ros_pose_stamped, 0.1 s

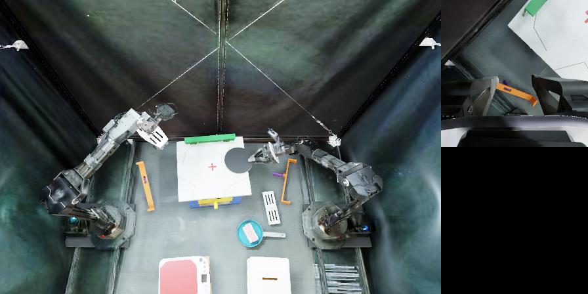R 250 -139 159, -9 91 -41, -2 41 91, 17. L 256 246 307, 13 -12 -98, -67 -75 0, 44. Camera -223 18 1238, 45 -2 -90, 0 -100 2
right_pose: {position: {x: 0.2498, y: -0.1386, z: 0.1594}, orientation: {x: 0.034, y: -0.839, z: -0.542, w: 0.031}}
right_gripper: {position: 0.0168}
left_pose: {position: {x: 0.2562, y: 0.2457, z: 0.3069}, orientation: {x: 0.931, y: -0.355, z: 0.081, w: 0.033}}
left_gripper: {position: 0.0440}

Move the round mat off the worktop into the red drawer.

right_pose: {position: {x: 0.2539, y: -0.1371, z: 0.1587}, orientation: {x: 0.034, y: -0.839, z: -0.542, w: 0.030}}
right_gripper: {position: 0.0000}
left_gripper: {position: 0.0437}
